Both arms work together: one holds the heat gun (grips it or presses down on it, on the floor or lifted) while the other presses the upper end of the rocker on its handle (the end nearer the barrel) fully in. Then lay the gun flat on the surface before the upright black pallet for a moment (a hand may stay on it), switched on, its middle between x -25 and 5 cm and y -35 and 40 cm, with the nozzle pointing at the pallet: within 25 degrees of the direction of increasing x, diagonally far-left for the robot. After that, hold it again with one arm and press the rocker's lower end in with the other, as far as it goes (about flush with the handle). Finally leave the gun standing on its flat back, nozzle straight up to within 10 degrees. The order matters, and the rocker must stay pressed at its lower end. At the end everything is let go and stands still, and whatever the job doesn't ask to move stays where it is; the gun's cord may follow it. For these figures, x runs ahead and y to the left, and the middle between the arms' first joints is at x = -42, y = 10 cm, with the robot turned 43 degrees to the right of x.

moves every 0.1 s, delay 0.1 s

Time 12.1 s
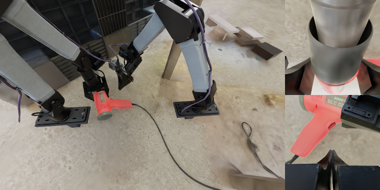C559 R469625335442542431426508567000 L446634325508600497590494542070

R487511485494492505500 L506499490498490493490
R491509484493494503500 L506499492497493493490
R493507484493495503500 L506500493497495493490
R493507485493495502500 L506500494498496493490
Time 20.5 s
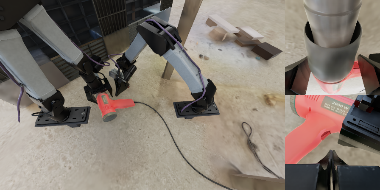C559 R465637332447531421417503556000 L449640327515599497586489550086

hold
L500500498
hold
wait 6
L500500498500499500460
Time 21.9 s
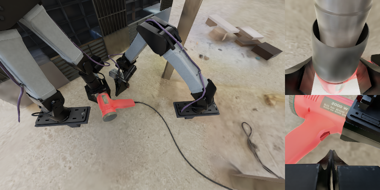C559 R465637332447531421417503556000 L448640326513599496586490550070

L502500500500499499460
L502500500
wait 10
R500500496500498499500
R501502491501497497500
R500501487500496497500
R500501484500495497500
R500501486500496497500
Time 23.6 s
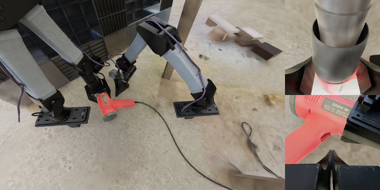C559 R465637330449531420416503555000 L448640326513599496586490550070

R501500488500497497500
R501500490499497497500
R502500491499497498500
R501500490499497498500
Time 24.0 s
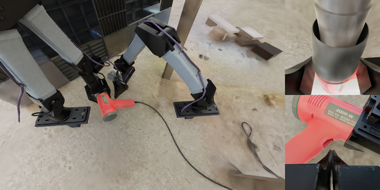C559 R464637328451531419415503553000 L448640326513599496586490550070

R501500489499497498500
R501499488499497498500
R501499488499497498500
R502499491499498497500
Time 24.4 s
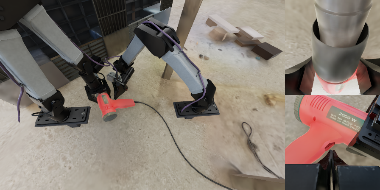C559 R464637325452531418414503551000 L448640326513599496586490550070

R502499493499498498500
R502499495
R502499495
R502499495499499498500
R502499495
R502499495
R502499495
R502499495
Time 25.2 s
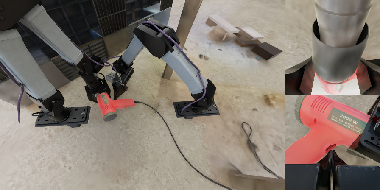C559 R464637325453531418414504551000 L448640326513599496586490550070

R502499496
R501499496
R501499496
R501499496
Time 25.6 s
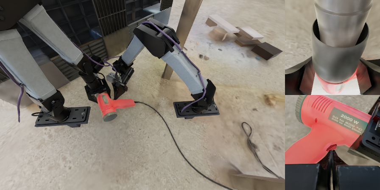C559 R464637325453531417414504551000 L448640326513599496586490550070

R501500496
R501500497
R501500497
R501499497
R501499497
R501500497
R501500497
R501500497
R501500497
R501500498
R501500498
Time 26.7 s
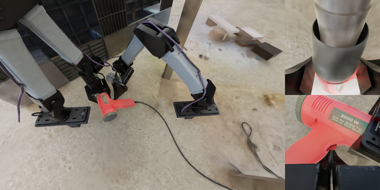C559 R464637324454532417414505550000 L448640326514599496586490551070

hold
L500499504
R499500503 L500499506
R499500503 L500499506
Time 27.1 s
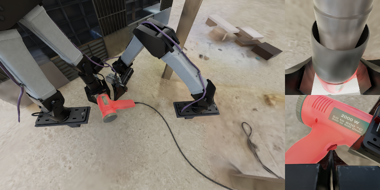C559 R465637323455532417413505549000 L448641325515599495585490551070

R500500503 L500499506
R501501503500500500500 L500499506
R502501507500501499500 L500499506
R503501511500503499500 L501499506
R503502516500504499500 L501499506
R504503520501505499500 L501499506
R508490513504504497500 L500499506
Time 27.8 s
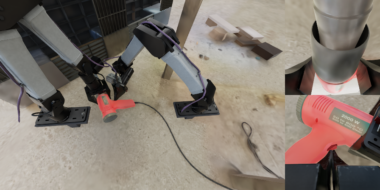C559 R465637324454532417413505550000 L448640325514599495586490551070

R511477504506503496500 L500500503
R512473501508502495500
R510470494510501495500
R510475491513501494500
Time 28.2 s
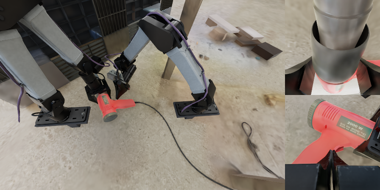C559 R469627321455534418414507550000 L448640326514599495586490550070

R510481495515501494500
R506482498518502497500
R502482500520503499500
R503485499519503499500
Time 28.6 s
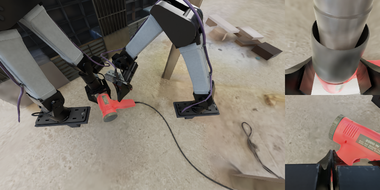C559 R476618311461543418413513548000 L448640326514599495586490550070

R502482496521504500500 L499489501
R502480492522505500500 L499479500
R502483494521506500500 L500465502
R496485499520506502500 L501454496
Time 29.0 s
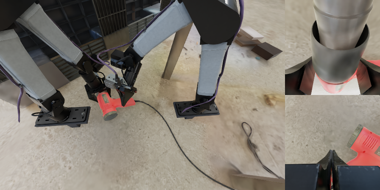C559 R483609299467554422412512546000 L448637330513599502586488550070

R492490505518508503500 L500450488495501498490
R489497512516508503500 L498463480492501499490
R485500517513508504500 L499465482493503500490
R480502523511507506500 L501464488496504501490
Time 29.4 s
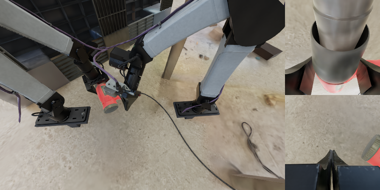C559 R487605294469560427413512547000 L449625333514599506586485549070

R479503524510507507500 L506457498500505500490
R479503523510506508500 L507462500502505499490
R479503523510506508500 L509463502503506499490
R479502523510505508500 L509464502503507500490
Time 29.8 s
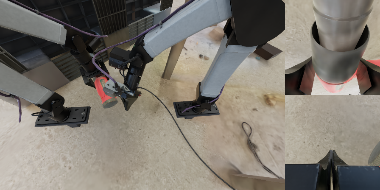C559 R487606295468562428414512549000 L451614338512599512587483547070

R480501520509504508500 L510459505504508500490
R483500516507503507500 L510463504505508499490
R485498513505503507500 L511464510508509499490
R488497508503502506500 L512465513510510500490
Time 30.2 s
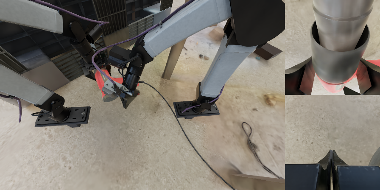C559 R484607299464565433415506552000 L453605343511598518589482543070

R492497504501501504500 L514463518512511500490
R496497501 L512470514510509499490
R498498500 L514474520512509499490
L516477525514510500490
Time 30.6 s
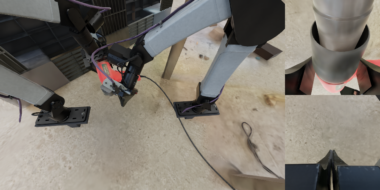C559 R482607300461565435415502553000 L456598348510596526591480536070

R500498499 L518478528516511500490
R500498499 L523476537519512499490
L525476544522512498490
L526476544522511498490
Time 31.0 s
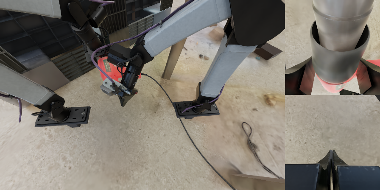C559 R482607300461565435415502553000 L458594355509593536595481526070

L528473549524512497490
L531470552527512497490
L529470550526511497490
L531468553528511496490
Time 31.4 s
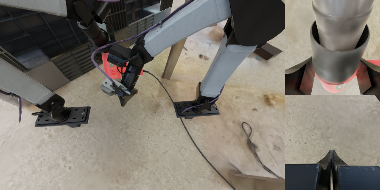C559 R482607300461565435415502553000 L463592365511587547597480514070

L532465557529512496490
L531465554528511496490
L533462558530511495490
L535459561533511495490
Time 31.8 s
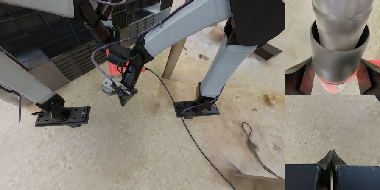C559 R482607300461565435415502553000 L466592374514582556598480504070

L533458557531510494490
L535455560533511494490
L530455549529508493490
L531452554532509493490
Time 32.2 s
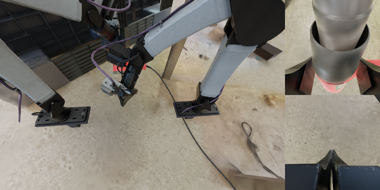C559 R482606300461565435415502553000 L471592383519574565598482492070

L529451551530508492490
L532450558533509493490
L529450549529507492490
L532447554533508491490
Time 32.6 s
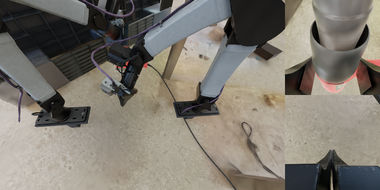C559 R482606300461564434415502553000 L476593393523565572597486481070

L527445545529507490490
L526443544529506490490
L528442551532508490490
L526441547530507490490
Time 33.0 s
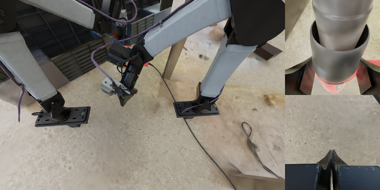C559 R482606300461564434415502553000 L479593398526559577596489475070

L523442541527505489490
L523440545531506489490
L522439541529506489490
L521439539528505489490
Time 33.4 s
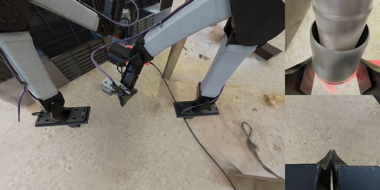C559 R482606300461564434415502553000 L482595405530553580595492469070

L518438536527504489490
L517436532526504489490
L517436531525503488490
L521437542529505489490
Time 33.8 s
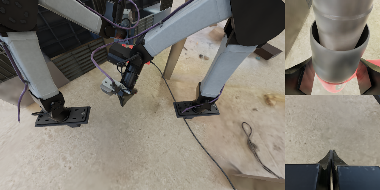C559 R482606300461564434415502553000 L483595407532550580594493467070

L520438540529505489490
L518438537528504489490
L520436542531506489490
L520434539530505489490
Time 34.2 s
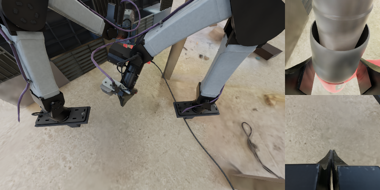C559 R482606300461564434415502553000 L485596411535546582593495463070

L518433536529505488490
L513432527526503489490
L512430524525503489490
L512431523525502489490
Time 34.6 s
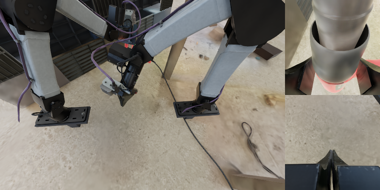C559 R482606300461564434415502553000 L486597415537543583592496461070

L512431523524502488490
L514433527526502488490
L518438536529504489490
L521446543532506490490
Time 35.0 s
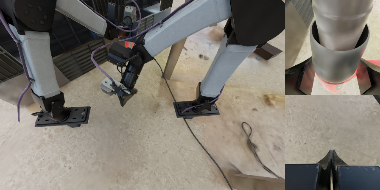C559 R482606300461564434415502553000 L488591418540536584591497458070

L517473536527505492490
L511497522520503493490
L506498510515502493490
L505503502514502493490
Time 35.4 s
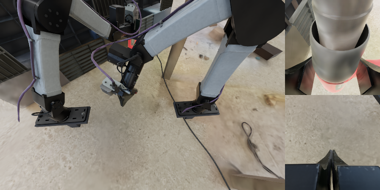C559 R482606300461564434415502553000 L491593427544524587589502455070

L503506496514502493490
L502503495513502493490
L498511488511501494490
L496512484510501494490
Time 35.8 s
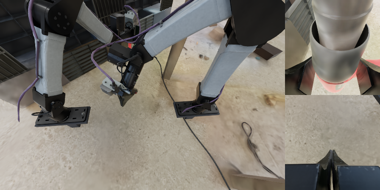C559 R482606300461564434415502553000 L491599426544521587589502454070

L496509483511501494490
L497507485510501494490
L498504486510501494490
L499502486510501494490
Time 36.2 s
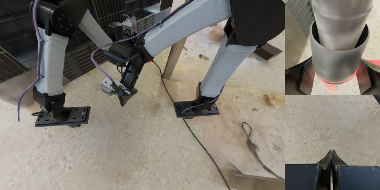C559 R482606300461564434415502553000 L488606422544519588589502455070

L499502486509501495490
L500500488508502495490
L501501488507502496490
L501501488507502496490
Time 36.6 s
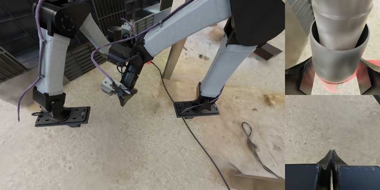C559 R482606300461564434415502553000 L487608421544517588589502455070

L501502486507502496490
L501504485506502496490
L501504485506502496490
L502502487506502496490
